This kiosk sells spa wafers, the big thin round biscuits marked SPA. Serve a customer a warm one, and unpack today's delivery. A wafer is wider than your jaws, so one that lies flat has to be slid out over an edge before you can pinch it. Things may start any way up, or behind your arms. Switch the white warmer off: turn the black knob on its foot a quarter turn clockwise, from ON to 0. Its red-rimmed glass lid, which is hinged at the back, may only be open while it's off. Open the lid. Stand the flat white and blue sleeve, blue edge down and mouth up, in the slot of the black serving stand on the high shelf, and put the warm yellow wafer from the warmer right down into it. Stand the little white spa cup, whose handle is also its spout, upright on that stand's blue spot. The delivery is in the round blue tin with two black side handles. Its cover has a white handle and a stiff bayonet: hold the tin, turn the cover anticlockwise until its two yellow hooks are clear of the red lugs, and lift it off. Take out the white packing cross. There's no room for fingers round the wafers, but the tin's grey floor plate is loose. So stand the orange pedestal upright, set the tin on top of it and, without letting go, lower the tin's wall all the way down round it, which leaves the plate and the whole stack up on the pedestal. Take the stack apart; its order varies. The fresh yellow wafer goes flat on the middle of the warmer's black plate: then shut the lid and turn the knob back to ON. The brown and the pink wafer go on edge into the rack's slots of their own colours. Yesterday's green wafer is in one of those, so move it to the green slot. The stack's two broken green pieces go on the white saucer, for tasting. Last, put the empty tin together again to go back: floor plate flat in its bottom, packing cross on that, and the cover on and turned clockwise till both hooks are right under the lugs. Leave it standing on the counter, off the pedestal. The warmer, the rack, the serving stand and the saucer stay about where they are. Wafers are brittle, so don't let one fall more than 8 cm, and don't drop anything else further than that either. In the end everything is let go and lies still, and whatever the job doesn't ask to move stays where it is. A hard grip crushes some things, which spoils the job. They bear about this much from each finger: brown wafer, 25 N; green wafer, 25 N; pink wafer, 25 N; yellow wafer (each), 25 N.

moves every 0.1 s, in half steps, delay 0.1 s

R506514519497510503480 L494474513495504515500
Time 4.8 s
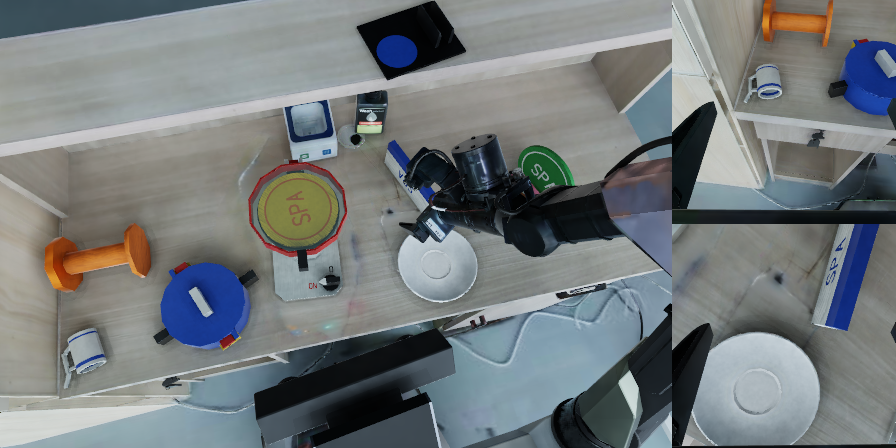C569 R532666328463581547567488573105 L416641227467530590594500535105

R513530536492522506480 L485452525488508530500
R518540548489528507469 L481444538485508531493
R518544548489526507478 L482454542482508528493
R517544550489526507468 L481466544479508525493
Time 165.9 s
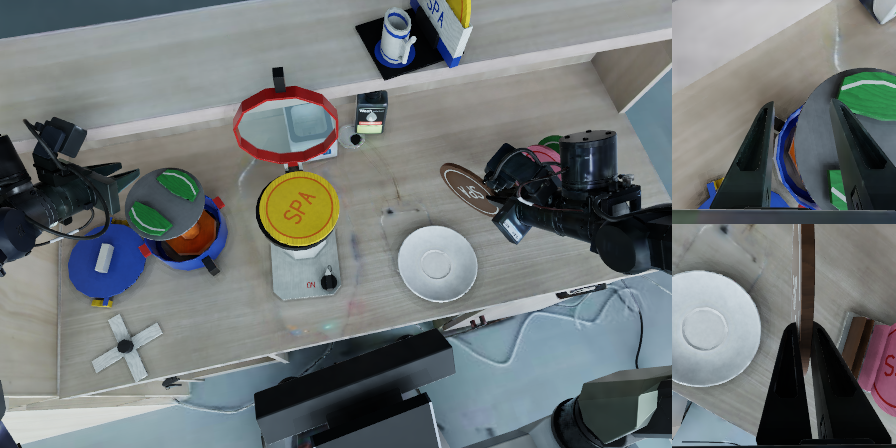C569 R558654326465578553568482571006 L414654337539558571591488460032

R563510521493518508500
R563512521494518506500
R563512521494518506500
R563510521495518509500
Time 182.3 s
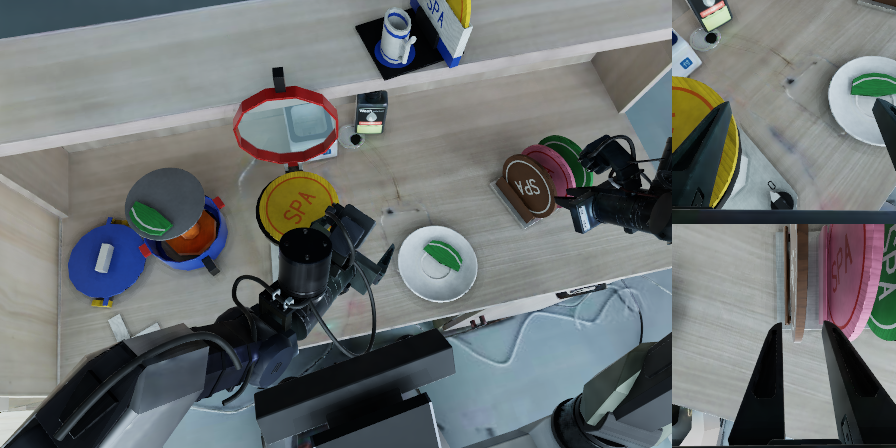C569 R591666331470579553587501548022 L506650311549547574582506443087

L436510489494476511500
L438522490493480508500
L438518496496486505500
L431510504497490501500
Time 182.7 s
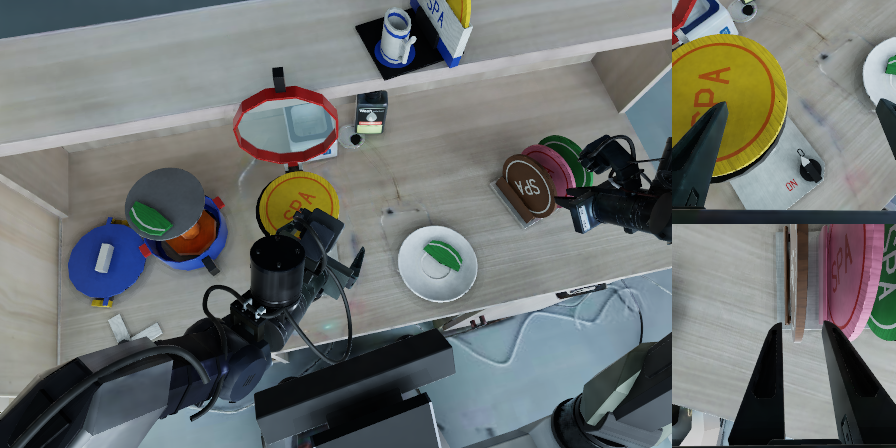C569 R591666331470579553587501548022 L494651309537552577587509452090

L433508505
L430506506498496499500
L432506507
L432506507498498499500
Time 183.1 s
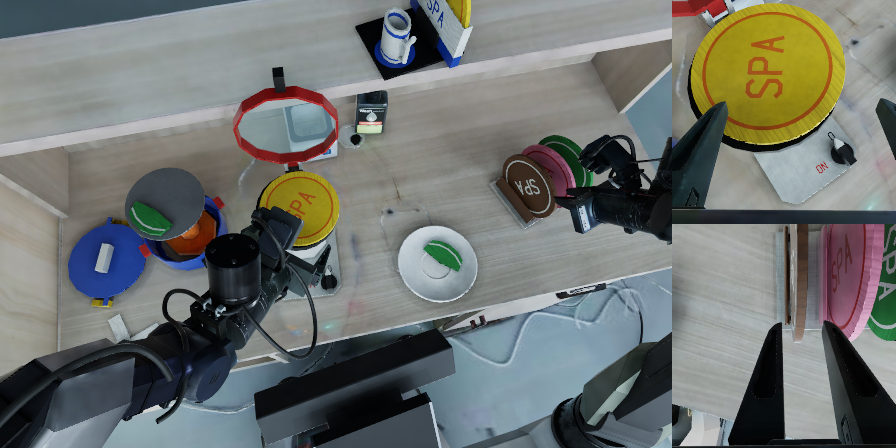C569 R591666331470579553587501548022 L481652310535552578589508455090

L433506505
L430506506498496499500
L430506506
L430506506
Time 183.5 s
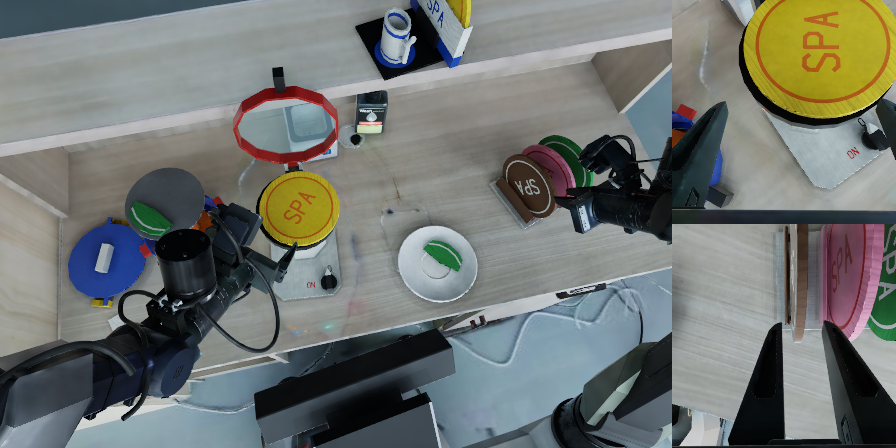C569 R591666331470579553587501548022 L469653311535553577589506455090

L430506506498496499500
L432506507
L433506505
L432508502498498499500
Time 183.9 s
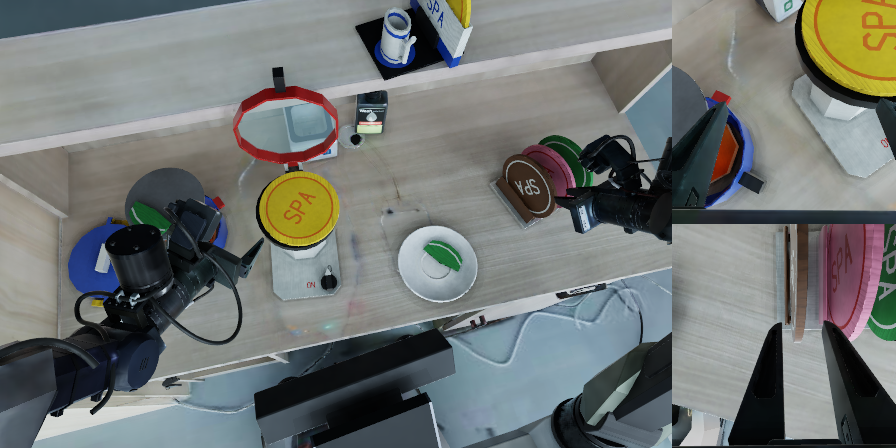C569 R591666331470579553587501548022 L457654312535552578590505456090

L431508504
L430508506496496499500
L433508505
L432504507
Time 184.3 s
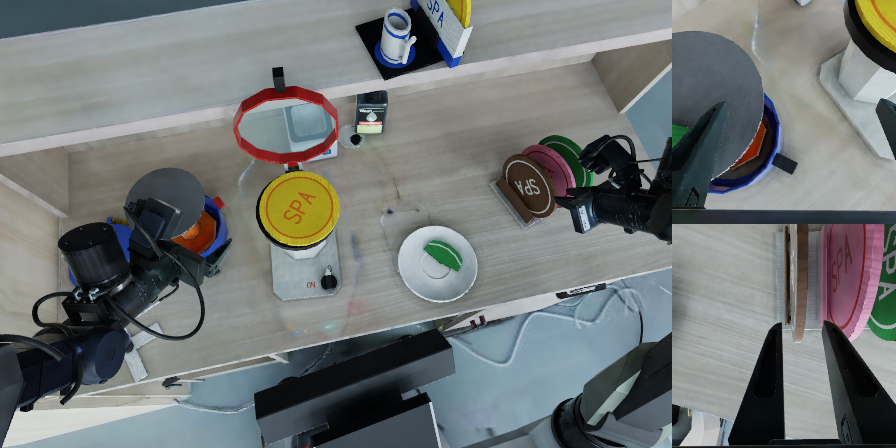C569 R591666331470579553587501548022 L444656313536553577590503456090

L430506506498496499500
L456504504
L461506504
L463506504
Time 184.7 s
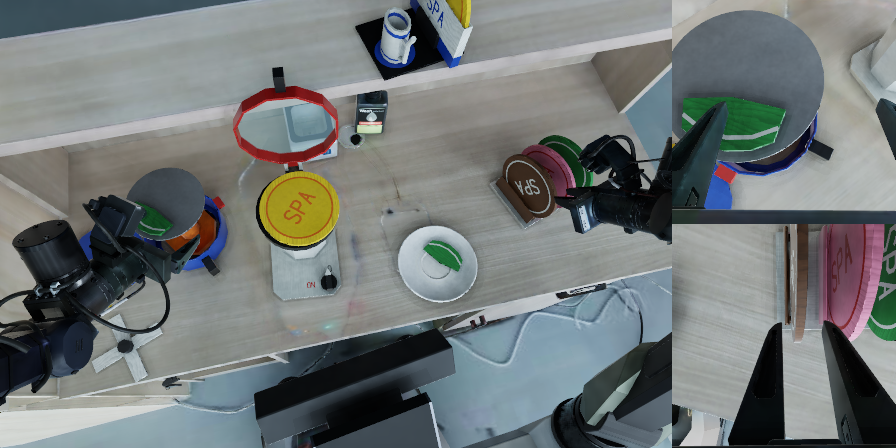C569 R591666331470579553587501548022 L434656313535553577591502458090

L456508504
L473504504
L480504502
L478504501
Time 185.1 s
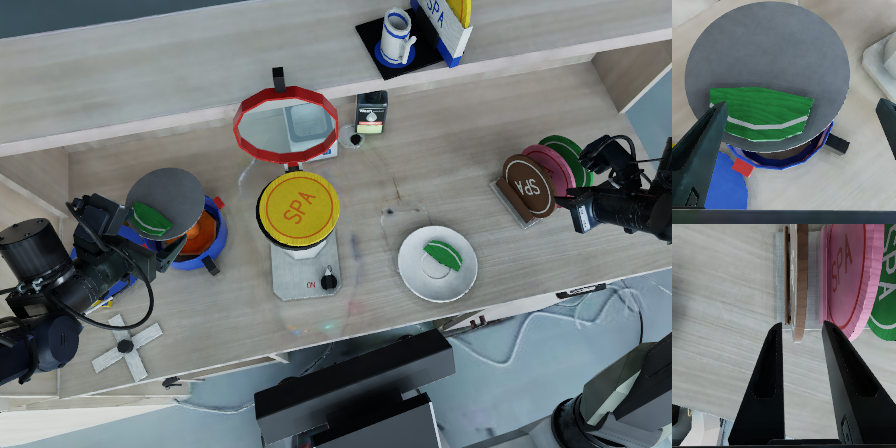C569 R591666331470579553587501548022 L428656314535553577591502458090

L476506502498498499500
L480506502
L482504502
L480504502
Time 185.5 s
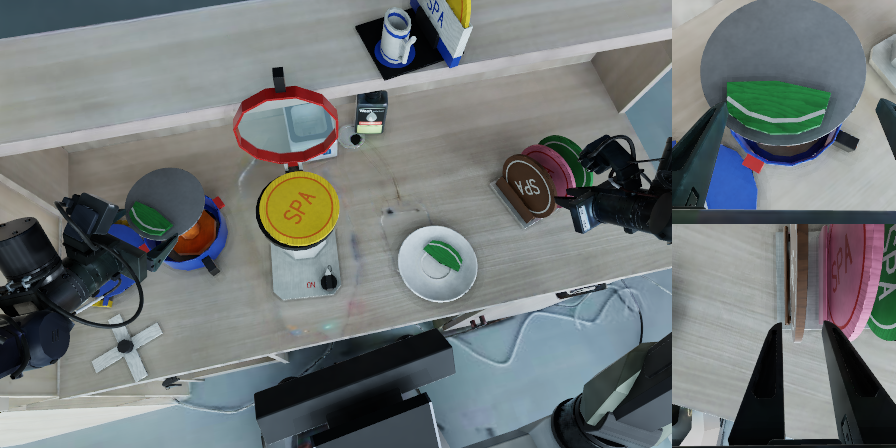C569 R591666331470579553587501548022 L425657314535554577591502458090

L480504502
L487504502
L494504500
L498504499
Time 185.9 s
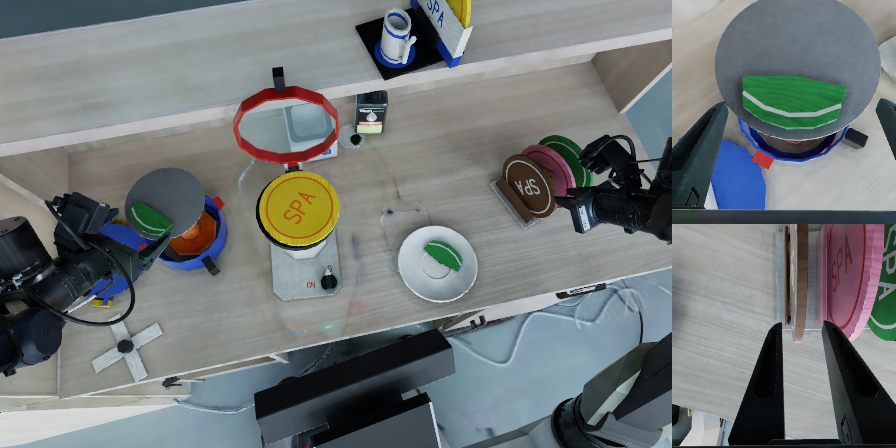C569 R591666331470579553587501548022 L422657315534554577591502458090

L498504499
hold
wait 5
L504510518498498499500
L509518535498496499500
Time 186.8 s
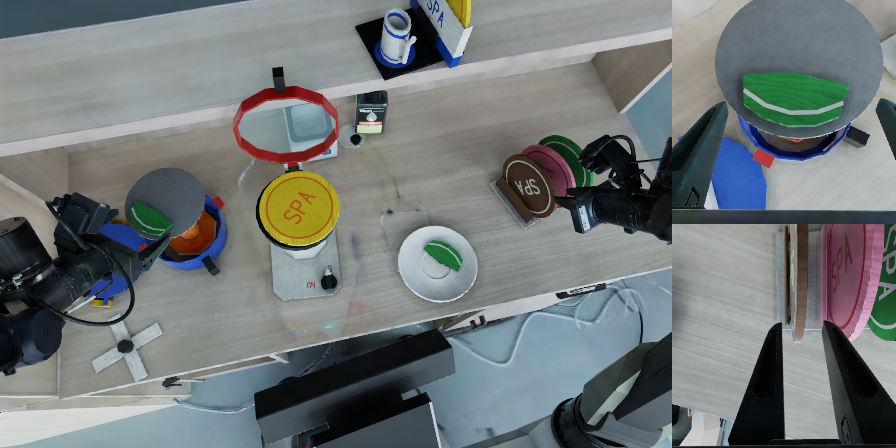C569 R591666331470579553587501548022 L421657315534554577591502458090

L512526534
L516524522
L509514511500498500478
L505506504500498500478
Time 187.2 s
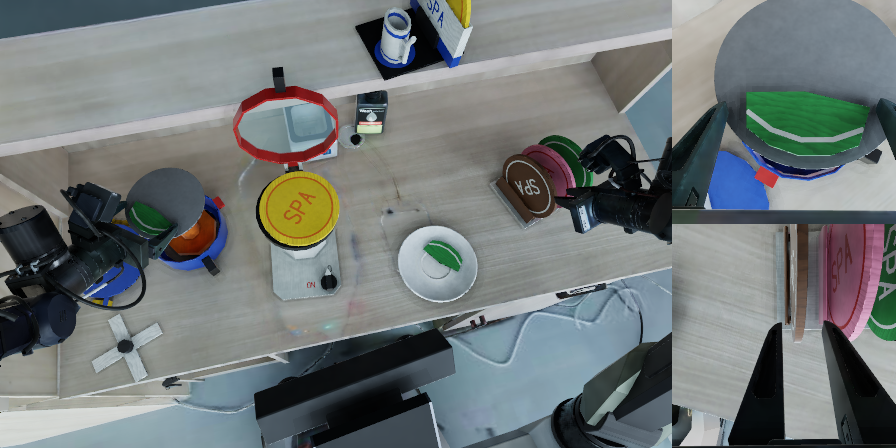C569 R591666331470579553587501548022 L422661320533554577592502460086

L502504501498500499488
L502504501498500499495
L503506499498500499495
L503506499498500499495
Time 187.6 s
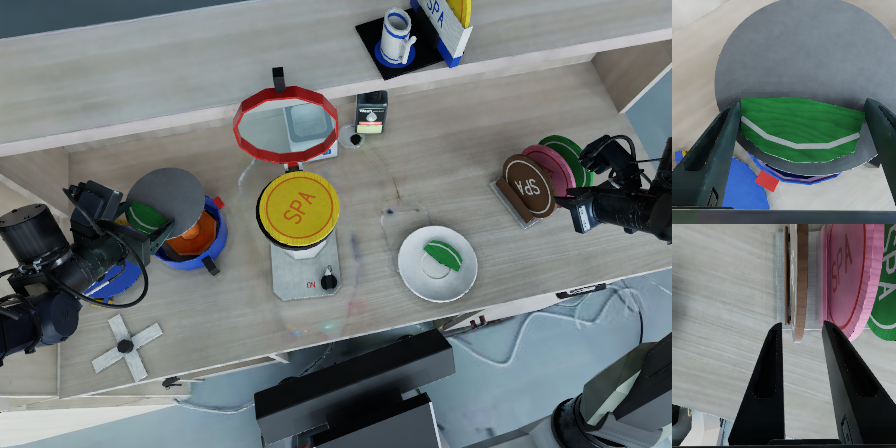C569 R591666331470579553587501548022 L423661321532554578592502460074

L502504501498500499505
hold
L512480496
L523456495
L544456494504502499500
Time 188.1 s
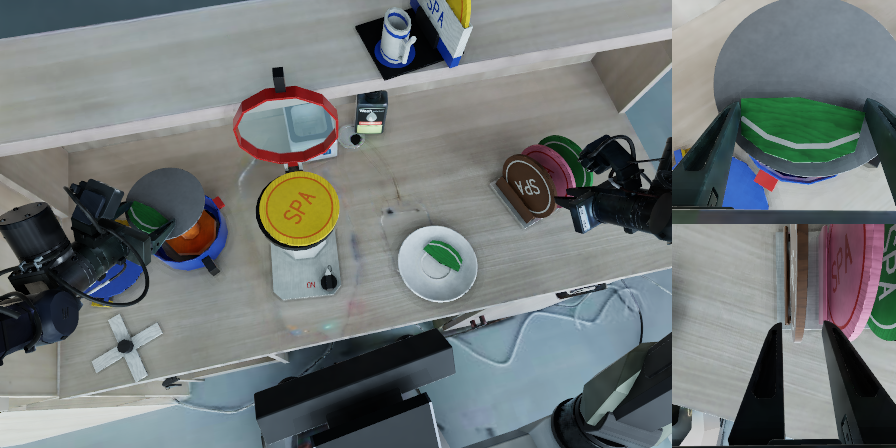C569 R591666331470579553587501548022 L424661320532556576592501461074

L556464496510502501500
L565478490506504502500
L565484488504504501500
L564478492506504500500
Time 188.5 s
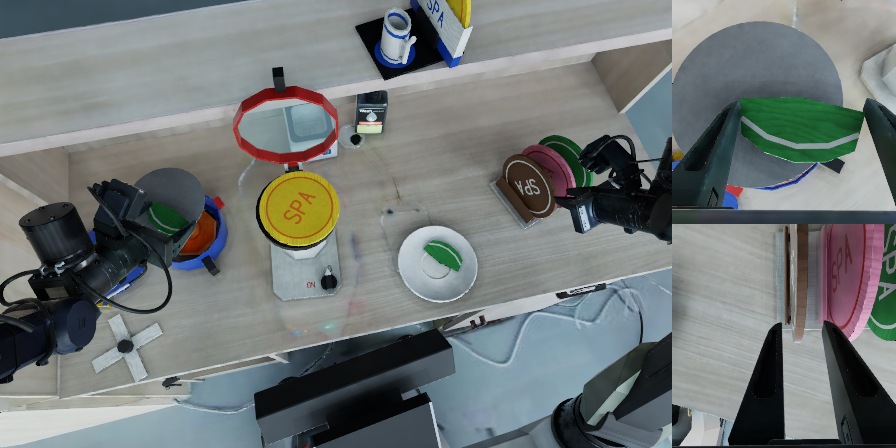C569 R591666331470579553587501548022 L434657318532555577591503460074

L564478492508504501500
L562478491506504500500
L565480490506504500500
L564478492508504501500
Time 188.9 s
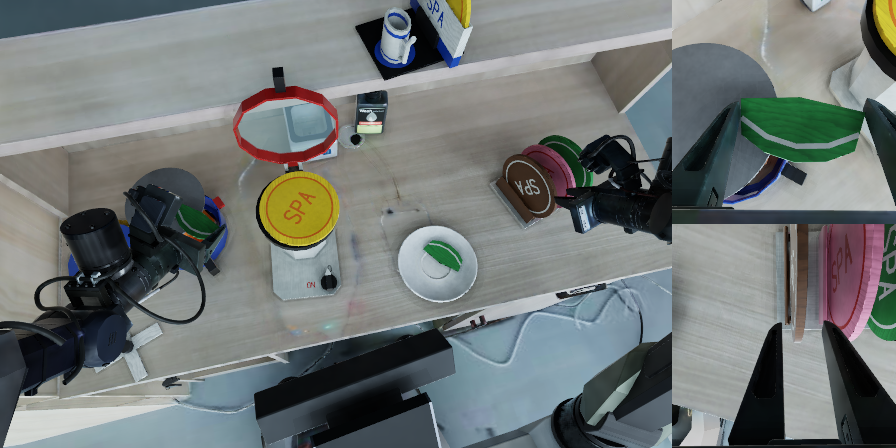C569 R591666331470579553587501548022 L446655317533554577591504458074

L565480490506504500500
L565482490506504500500
L565482490506504500500
L565486490506504502500
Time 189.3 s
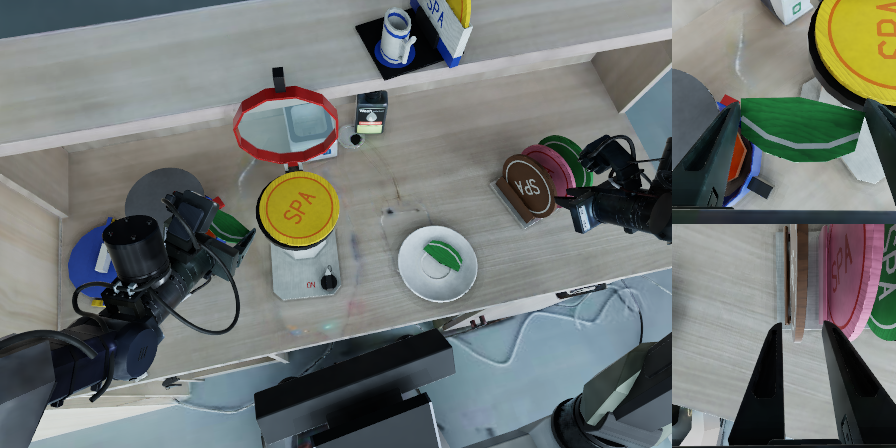C569 R591666331470579553587501548022 L458653315534552578590507457074

L565488490505504504500
L565492488505504504500
L565490488505502504500
L565492488505502504500
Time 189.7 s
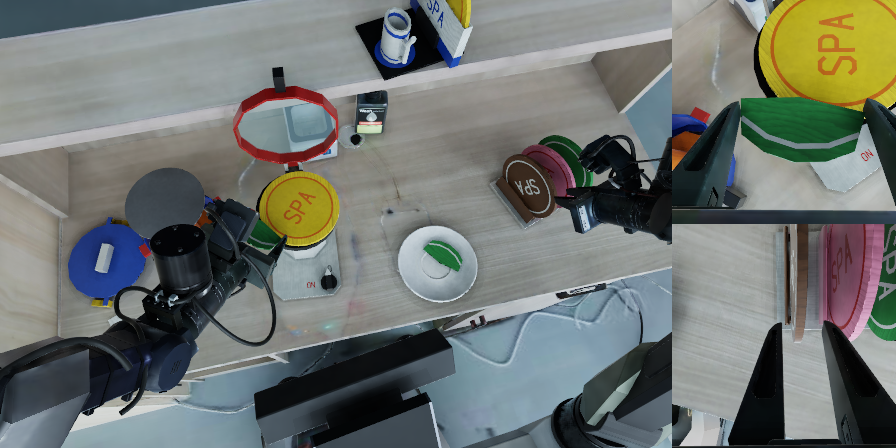C569 R591666331470579553587501548022 L470653312533553578589511455074

L565494488503504505500
L565496490504504506500
L565496490504504506500
L565502488504504508500
